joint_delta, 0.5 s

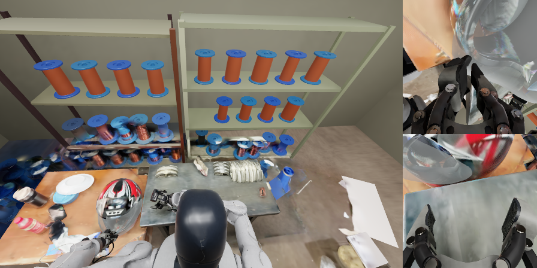R joints -18 -90 5 -85 -30 -1 29, 339 306 76, 11 90 -42, 99 -10 6, 101. L joints 51 56 6 -132 -96 -3 -19, 136 501 39, 51 -5 -86, 85 16 49, 0. Camera -47 -3 1123, 70 1 -71, 5 -100 3

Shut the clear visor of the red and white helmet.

R500500500500500500500499 L497470515509510485519500
